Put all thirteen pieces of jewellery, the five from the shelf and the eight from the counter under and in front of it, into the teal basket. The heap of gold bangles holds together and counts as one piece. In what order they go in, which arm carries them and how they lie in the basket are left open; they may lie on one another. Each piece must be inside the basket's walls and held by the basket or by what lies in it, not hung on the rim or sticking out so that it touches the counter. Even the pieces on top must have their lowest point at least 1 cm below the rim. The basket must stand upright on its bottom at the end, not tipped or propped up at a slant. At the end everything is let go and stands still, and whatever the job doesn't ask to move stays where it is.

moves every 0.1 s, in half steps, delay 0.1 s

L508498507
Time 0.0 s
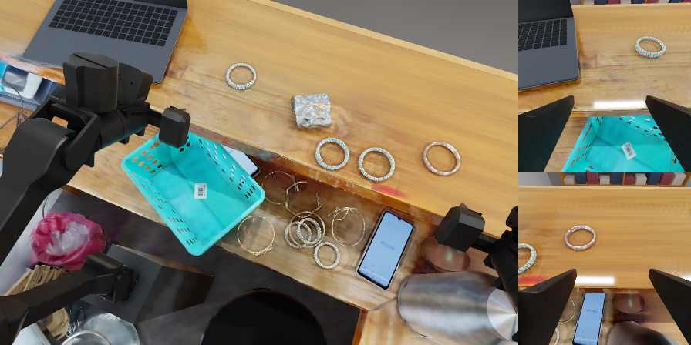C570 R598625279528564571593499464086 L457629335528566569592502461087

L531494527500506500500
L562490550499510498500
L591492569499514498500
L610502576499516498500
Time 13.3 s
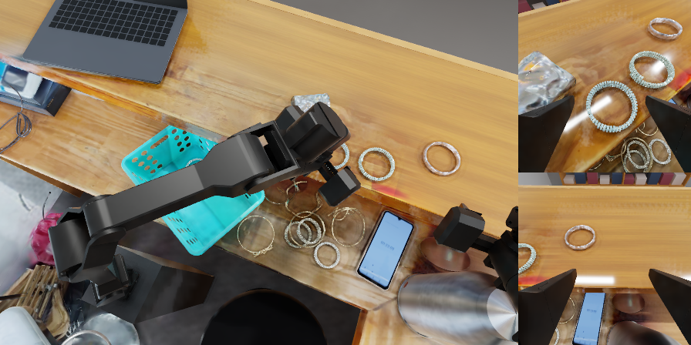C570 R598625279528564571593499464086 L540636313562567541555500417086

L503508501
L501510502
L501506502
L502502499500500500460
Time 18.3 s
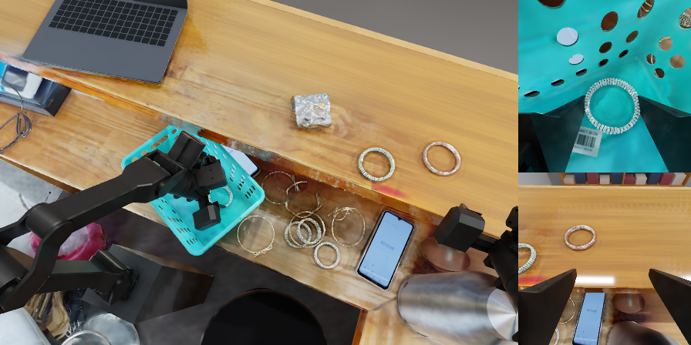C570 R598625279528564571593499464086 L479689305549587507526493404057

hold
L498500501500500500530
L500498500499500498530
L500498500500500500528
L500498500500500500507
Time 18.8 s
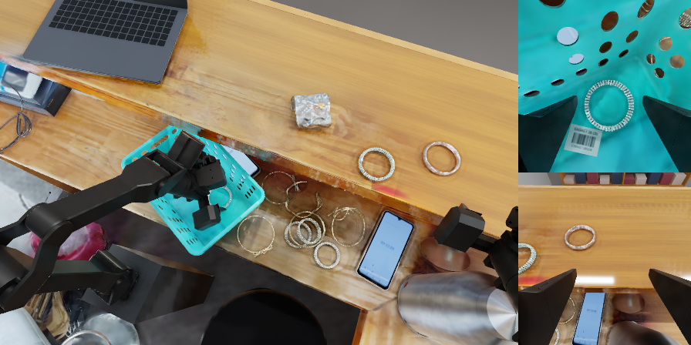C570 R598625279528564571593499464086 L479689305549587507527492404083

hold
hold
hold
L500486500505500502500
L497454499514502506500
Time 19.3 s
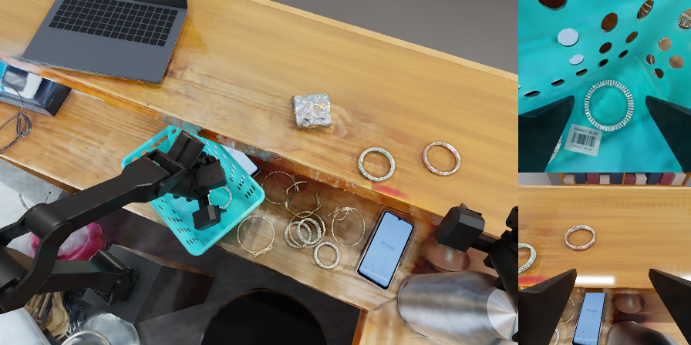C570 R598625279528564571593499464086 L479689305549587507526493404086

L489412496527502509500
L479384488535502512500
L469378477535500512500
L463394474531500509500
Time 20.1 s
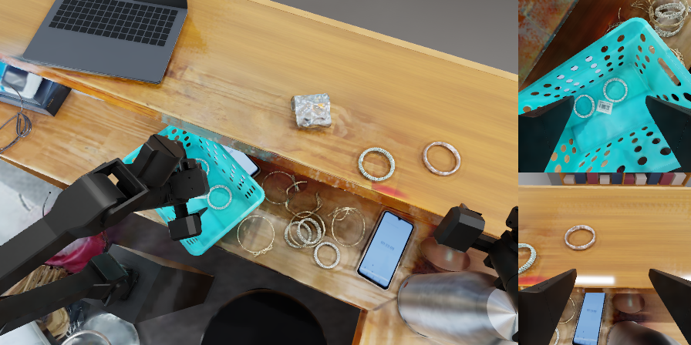C570 R598625279528564571593499464086 L472659301541585533524525406086

hold
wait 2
L514498493500510504500
L551492478501534515500
L597488453501564526500
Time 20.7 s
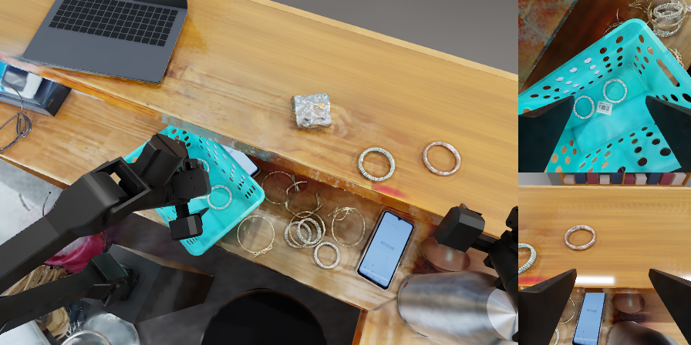C570 R598625279528564571593499464086 L475658300541586531518525405086

L627492428505586533500
L630500411507592537500
L609506408508582531500
L568508434505554520500
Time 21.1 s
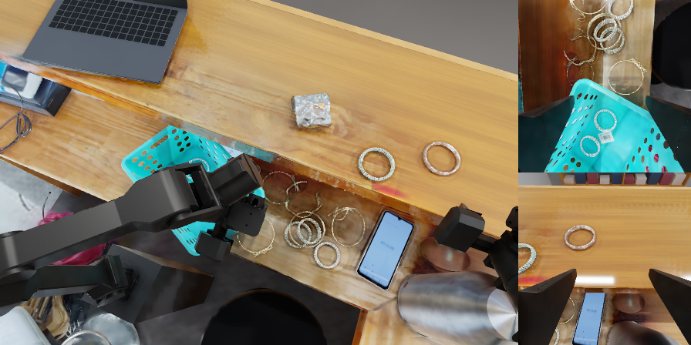C570 R598625279528564571593499464086 L498658285533594512458525413086

L527506469502522508500
L506502495
hold
hold
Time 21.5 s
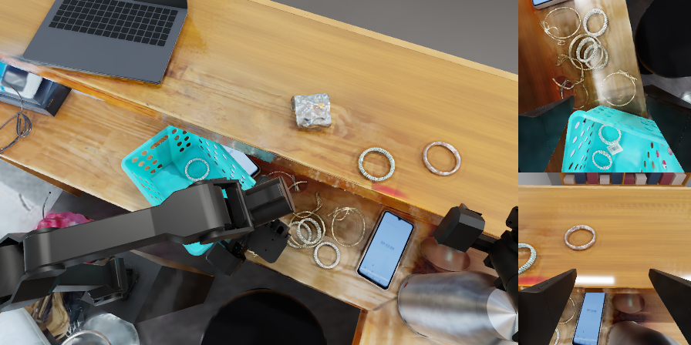C570 R598625279528564571593499464086 L504659279529596508443524421086

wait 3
L500538491499508512500
L492622470494524534500
L469686450488536554500
L460660455489530547500
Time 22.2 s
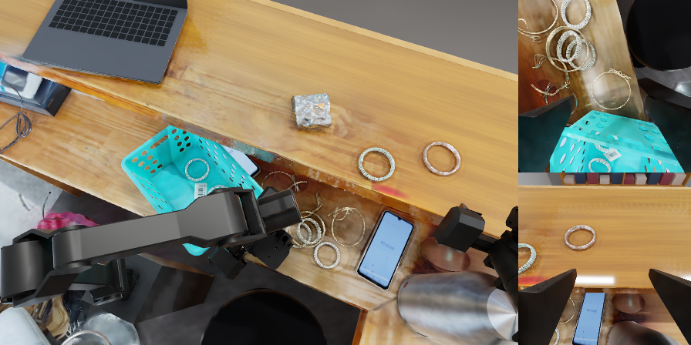C570 R598625279528564571593499464086 L503674275514599503433512427086

L476572478495514522500
L496514495
hold
hold
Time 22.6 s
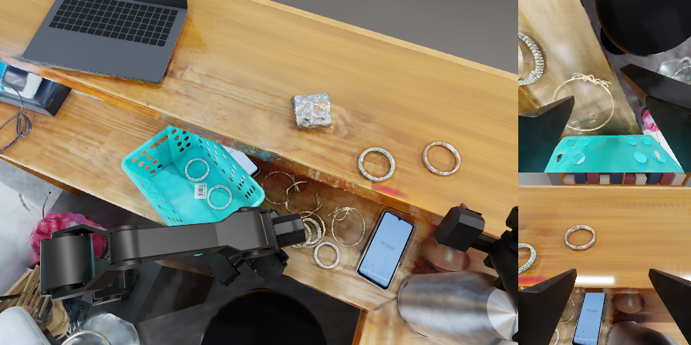C570 R598625279528564571593499464086 L498688271499600499425499434086

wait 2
L498500501500500500460
L500500500500500500460
L500504500500500500461
L502504499500500500482
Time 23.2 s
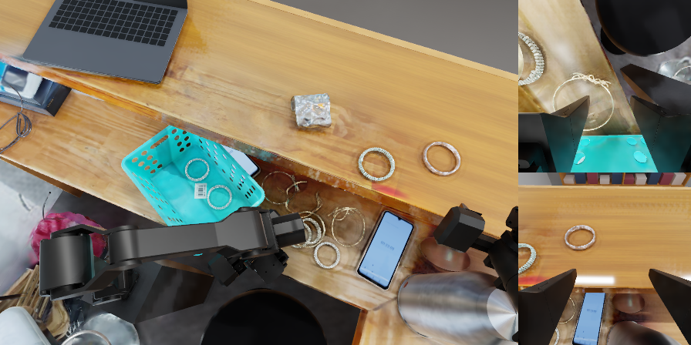C570 R598625279528564571593499464086 L498688271499600499425499434038

L500504500
L498504501
L500504500
hold
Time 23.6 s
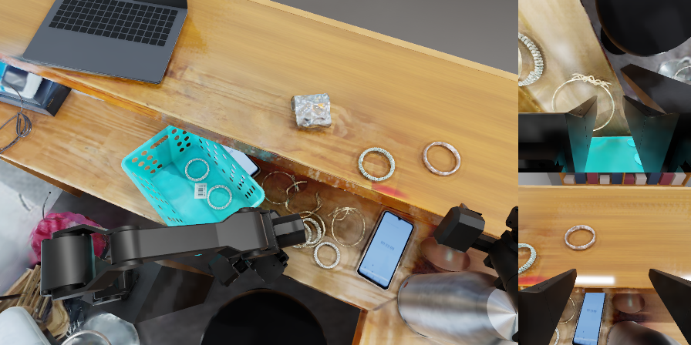C570 R598625279528564571593499464086 L499689271499600499425499434030

L500510500
L501516502
L500520500
L500516500
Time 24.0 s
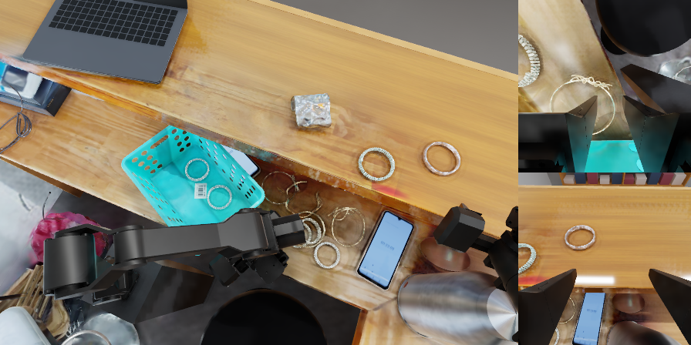C570 R598625279528564571593499464086 L499691271499600499425499434030

L500514500
L501512502
L500512500
L498512501
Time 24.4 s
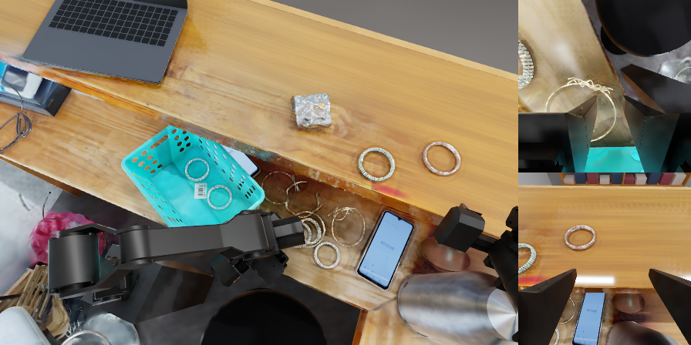C570 R598625279528564571593499464086 L499693271499600499425499434030

L498508501
L500504500500500500470
L497504499500500500470
L497502499500500500483
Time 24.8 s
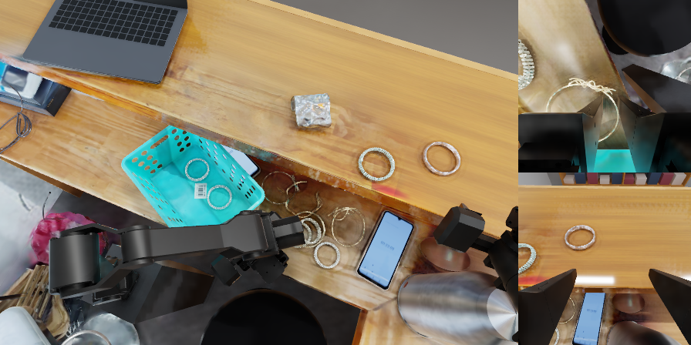C570 R598625279528564571593499464086 L499694271500600500425500434010

L502496504
hold
L503498501
L498488501
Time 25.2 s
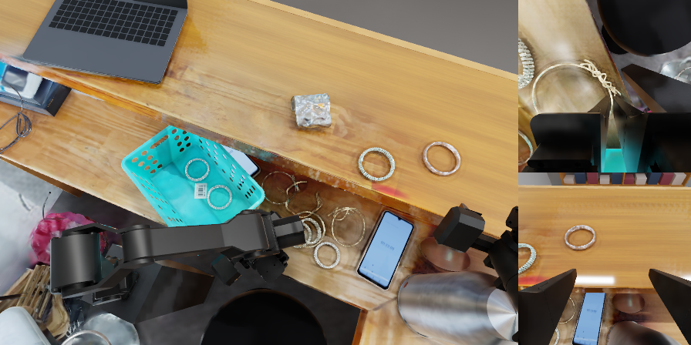C570 R598625279528564571593499464086 L499694271499600500425500434002

L499476503
L500470500
L500482500
L500494500
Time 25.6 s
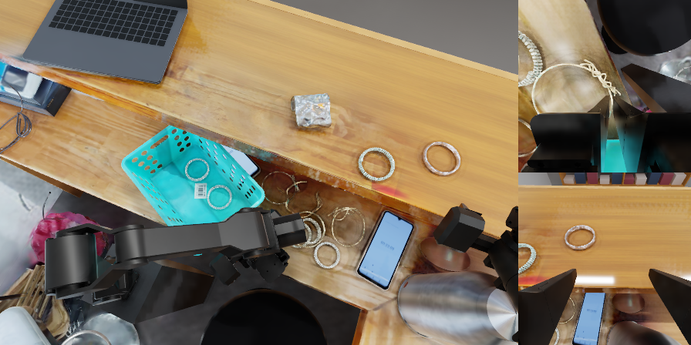C570 R598625279528564571593499464086 L499690271499600500425500434002

hold
hold
L504486498498498496498
L508446489494492487498
L514390478488486475498
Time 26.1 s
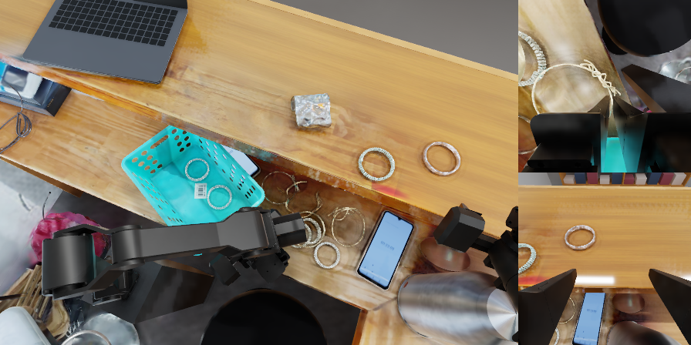C570 R598625279528564571593499464086 L500687271502600499426501433002

L507342463484480466498
L486314451479478461498
L460306444476478458498
L437316439474482459498
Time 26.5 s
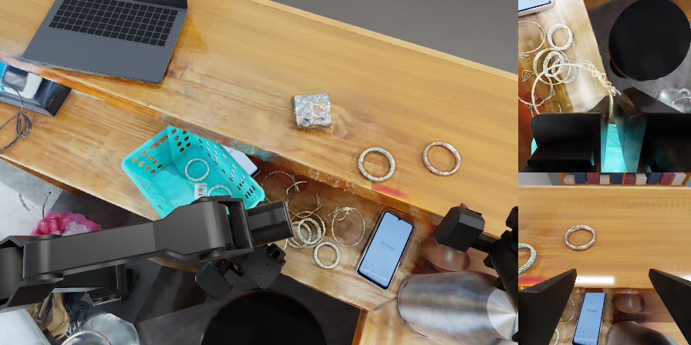C570 R598625279528564571593499464086 L499656263526596489437508423002

L423344442475484467498
L427382451479488475498
L449430467488494484498
L478474486495498494498
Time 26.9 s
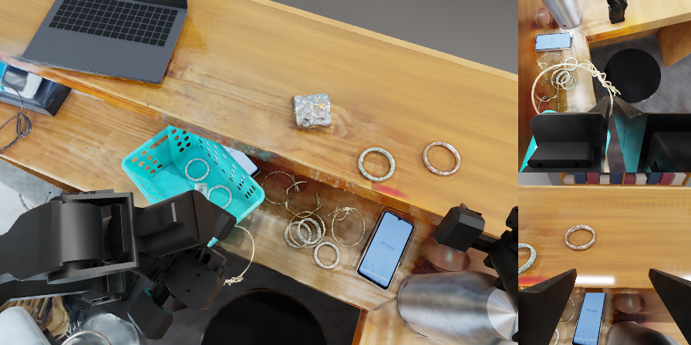C570 R598625279528564571593499464086 L486627253547586479447508415002

L496496497
hold
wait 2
L506508513501494502498
L518536542502480508498
